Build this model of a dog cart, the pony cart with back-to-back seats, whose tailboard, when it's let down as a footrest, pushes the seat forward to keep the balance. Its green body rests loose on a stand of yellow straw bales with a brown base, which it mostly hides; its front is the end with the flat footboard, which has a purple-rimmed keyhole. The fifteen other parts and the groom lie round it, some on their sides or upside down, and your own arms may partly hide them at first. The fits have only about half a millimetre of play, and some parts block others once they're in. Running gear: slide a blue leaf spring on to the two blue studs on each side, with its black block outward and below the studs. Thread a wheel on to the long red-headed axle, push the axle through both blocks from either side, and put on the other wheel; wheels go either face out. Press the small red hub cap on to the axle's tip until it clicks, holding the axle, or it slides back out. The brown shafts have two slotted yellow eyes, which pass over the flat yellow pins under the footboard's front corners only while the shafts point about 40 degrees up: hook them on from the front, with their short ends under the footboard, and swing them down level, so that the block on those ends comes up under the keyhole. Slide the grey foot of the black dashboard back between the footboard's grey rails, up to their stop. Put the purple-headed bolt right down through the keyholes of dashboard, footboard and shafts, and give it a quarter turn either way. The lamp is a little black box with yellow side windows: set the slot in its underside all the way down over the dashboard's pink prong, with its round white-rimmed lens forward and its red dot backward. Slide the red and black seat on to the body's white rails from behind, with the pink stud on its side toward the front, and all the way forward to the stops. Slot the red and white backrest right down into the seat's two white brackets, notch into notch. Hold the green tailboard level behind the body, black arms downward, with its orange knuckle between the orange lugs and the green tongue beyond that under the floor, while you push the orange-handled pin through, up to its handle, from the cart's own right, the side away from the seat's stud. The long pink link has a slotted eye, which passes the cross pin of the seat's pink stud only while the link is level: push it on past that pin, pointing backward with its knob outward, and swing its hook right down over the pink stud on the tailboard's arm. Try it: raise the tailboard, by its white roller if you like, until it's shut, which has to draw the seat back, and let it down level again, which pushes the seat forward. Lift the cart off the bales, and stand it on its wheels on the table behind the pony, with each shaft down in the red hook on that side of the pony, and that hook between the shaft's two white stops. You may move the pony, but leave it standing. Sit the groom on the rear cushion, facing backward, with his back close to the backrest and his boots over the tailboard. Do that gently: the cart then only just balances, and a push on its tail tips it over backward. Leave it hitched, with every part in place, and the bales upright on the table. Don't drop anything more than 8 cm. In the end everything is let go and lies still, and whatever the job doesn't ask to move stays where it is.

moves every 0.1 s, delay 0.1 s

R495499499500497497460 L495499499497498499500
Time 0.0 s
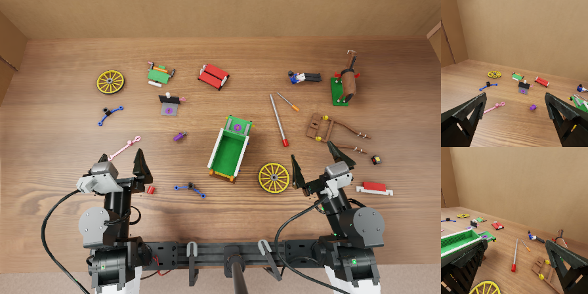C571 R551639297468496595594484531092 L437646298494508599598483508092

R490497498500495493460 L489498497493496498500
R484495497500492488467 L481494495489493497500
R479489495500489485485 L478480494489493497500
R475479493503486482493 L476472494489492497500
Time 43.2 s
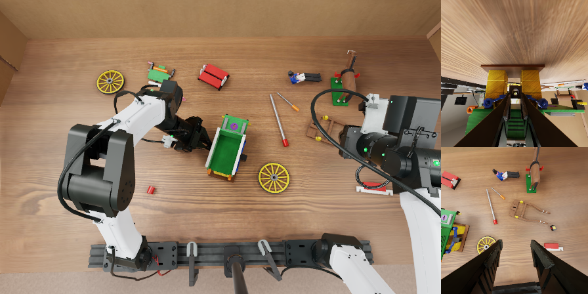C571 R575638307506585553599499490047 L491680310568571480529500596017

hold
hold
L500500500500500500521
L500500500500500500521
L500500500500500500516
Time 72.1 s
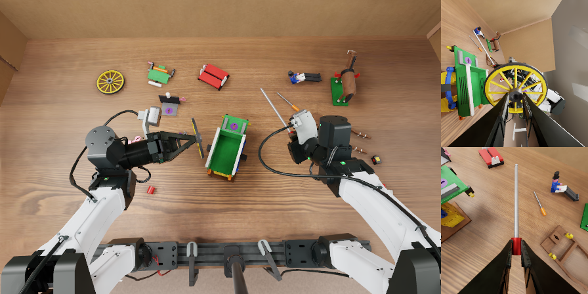C571 R550671320474572564587489548015 L484638303596503528510404475023

R491477503511472494490
R491477504512472495490
R492477504513472495490
R492477504514472496490
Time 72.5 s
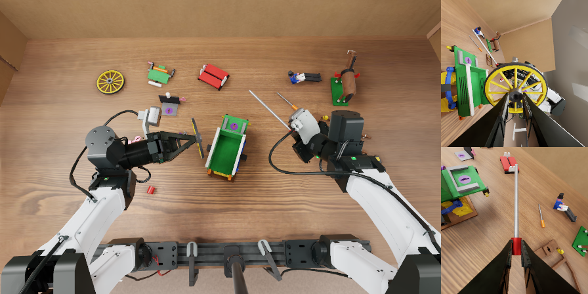C571 R549666320464570562572479566015 L484638303596503528510404475023

R492477503514472496490
R492477503515473496490
R492477503516474497490
R493479502517474497490
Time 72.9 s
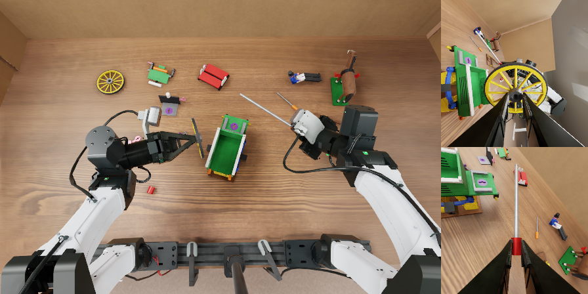C571 R549661320454566560555468577015 L484638303596503528510404475023

R493480501517475497490
R493480501518475498490
R493480502518476498490
R494480501518476499490
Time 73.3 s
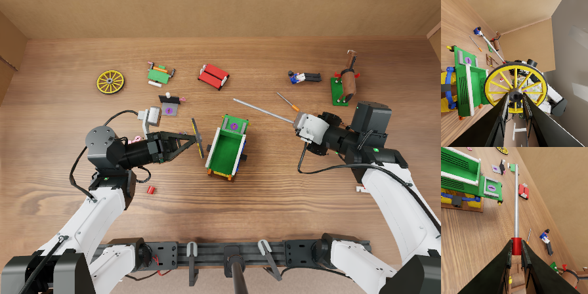C571 R549655320443558559533451580016 L484638303596503528510404475023

R494481501518477499490
R494481501519478499490
R493481501519478499490
R492481500519478500490
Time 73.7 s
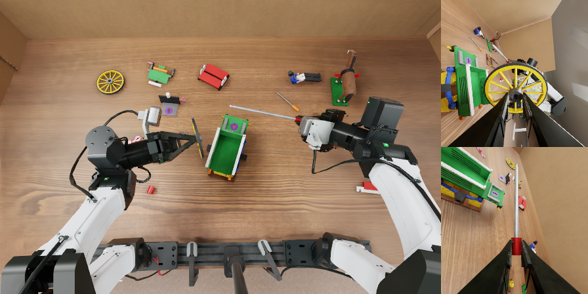C571 R549650320434550556515436575016 L484638303596503528510404475023

R492480499520479500490
R488480497520478501490
R484480496520478502490
R478483495517478503490
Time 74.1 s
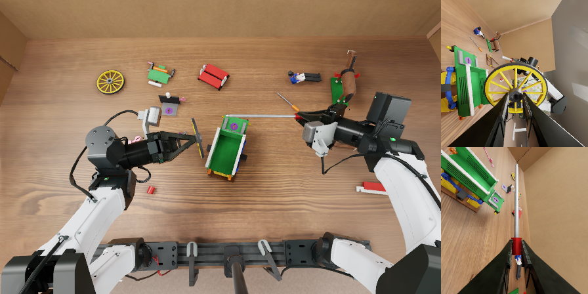C571 R547644320425542551499422563016 L484638303596503528510404475023

R475486493513480503490
R474489493510482504490
R480492495506487504490
R483496496503491504490
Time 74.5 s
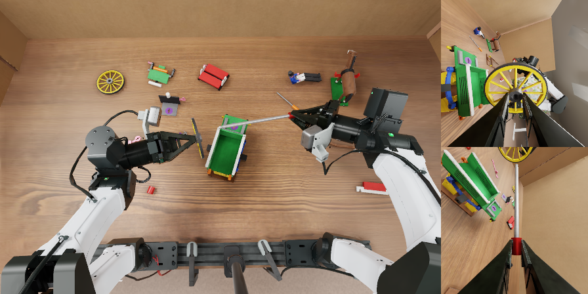C571 R543641318418536545490415551016 L484638303596503528510404475023

R484497497501493504490
R484498496500494504490
R485499495498495504490
R486500494497496504490
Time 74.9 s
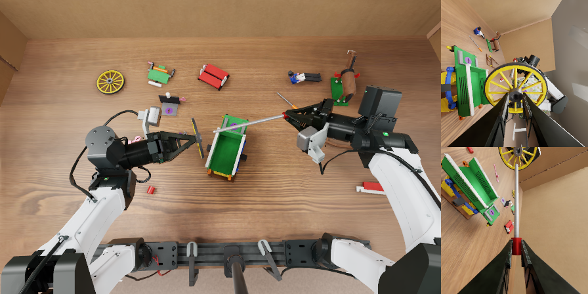C571 R539640318416534541487412546016 L484638303596503528510404475023

R486501493496496504490
R487502493496497504490
R490503494496498503490
R493505493495498503490
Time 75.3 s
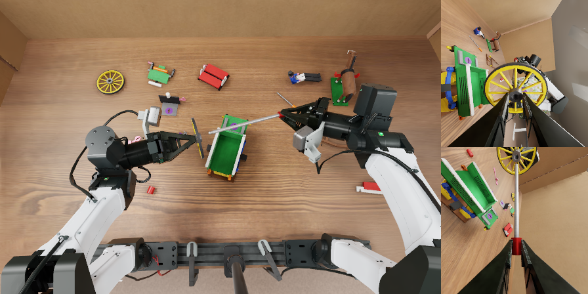C571 R535638317414533539487411544016 L484638303596503528510404475023

R495507494495499503490
R495508494495499503490
R495508494495499503490
R495509493494498502490
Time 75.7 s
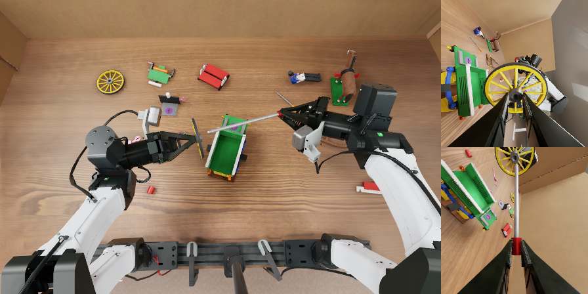C571 R535638317414532539487411545016 L484638303596503528510404475023

R497506495496499502490
R498504497498499502490
R498503498
R498501498
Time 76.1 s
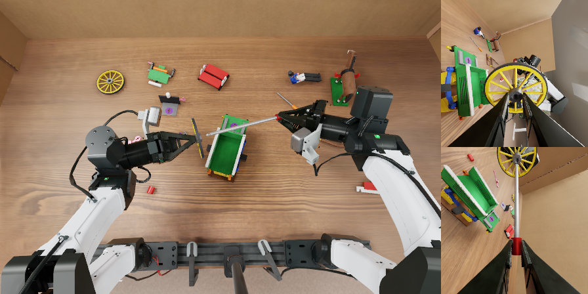C571 R534640316413533538488413547016 L484638303596503528510404475023

hold
hold
hold
hold
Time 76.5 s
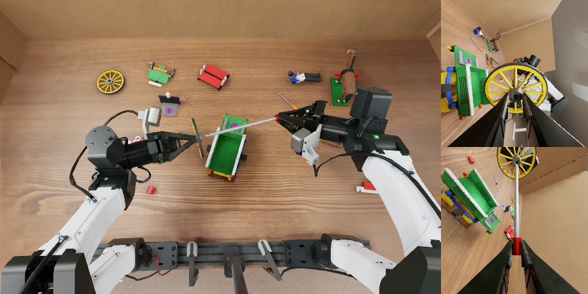C571 R534640316413532537489413548016 L484638303596503528510404475023

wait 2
L501500502
L501501503499502500490
L504501503
L506500503
L507498503
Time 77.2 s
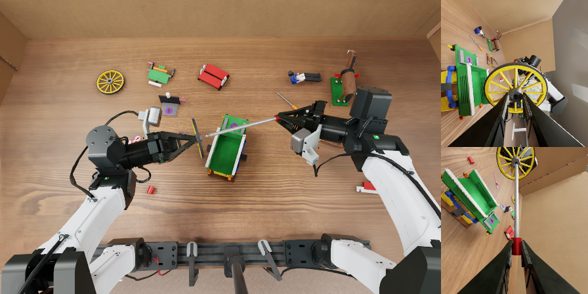C571 R534639316413532537489413548016 L484639303596503528510403477023

L506498504
L505498504
L504498504
L504497503
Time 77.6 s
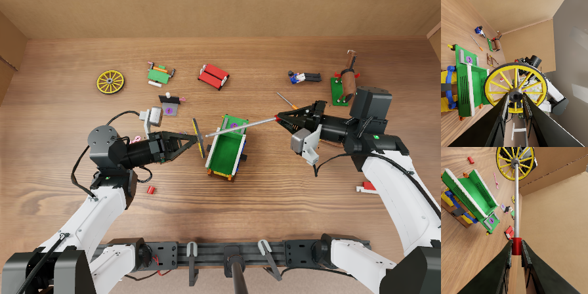C571 R534639316413532537489413548016 L484639304596504528510403477023

L504497503
L503496503
L502496503
L501497502
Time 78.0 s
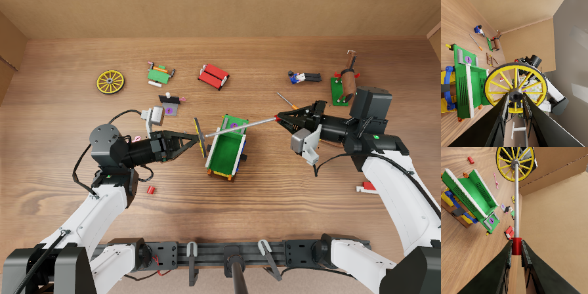C571 R534639316413532537489413548016 L485639304596503527510403477023

hold
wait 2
L501499500
L502499501
L502499501
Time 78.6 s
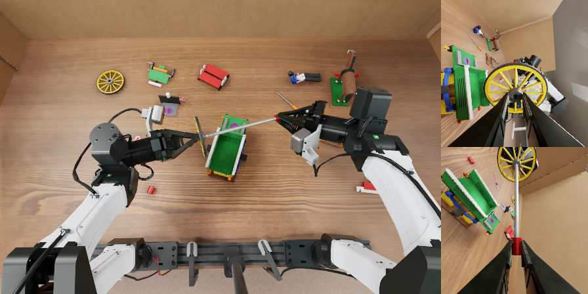C571 R534640316413532537489413548016 L486638304596503526510403476023

L502500501
L502501501
L502501501
L503501501
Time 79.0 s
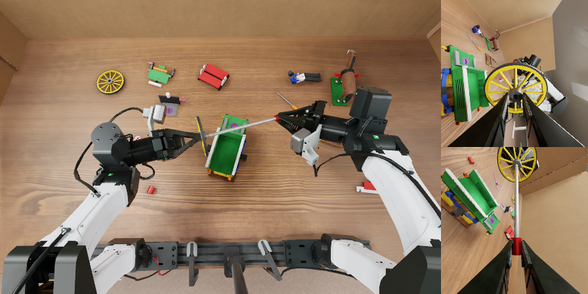C571 R534640316413532537489413548016 L487638305597503526510403476023

L503501502
L505501503
L506500504
L506500504
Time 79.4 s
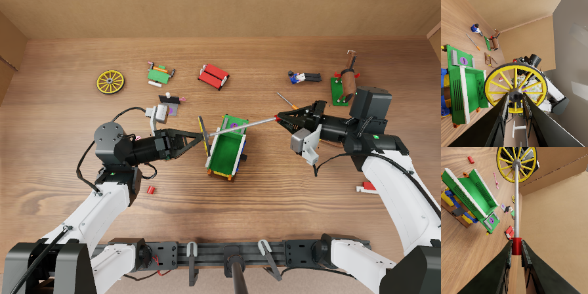C571 R534640316413532537489413548016 L488638305597503525509403476023

L506500504
L507501504
L507501504
L507501504
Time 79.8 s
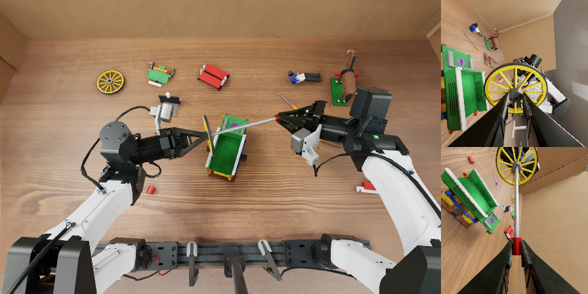C571 R534640316413532537489413548016 L491638305597503525509403476023

L507500504
L506500504
L506500504
L507500504
